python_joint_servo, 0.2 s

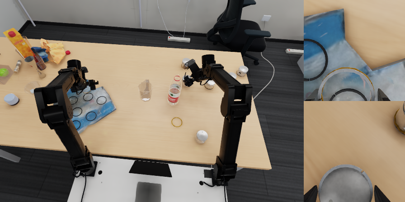R joints 8 125 100 -30 -21 -30, 534 -179 54, 45 43 -79, 68 -73 -1, 57. L joints 15 105 76 -34 1 2, 422 411 53, 40 9 -91, 22 -98 0, 58. Camera -158 1 867, 54 3 -84, 6 -100 1
right.servo_j([0.142, 2.183, 1.743, -0.517, -0.365, -0.530])
right.gripper.move(0.057)
left.servo_j([0.269, 1.838, 1.321, -0.586, 0.024, 0.030])
left.gripper.move(0.058)

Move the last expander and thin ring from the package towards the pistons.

right.servo_j([0.161, 2.241, 1.860, -0.664, -0.300, -0.546])
right.gripper.move(0.045)
left.servo_j([0.226, 1.795, 1.275, -0.571, 0.025, 0.041])
left.gripper.move(0.045)
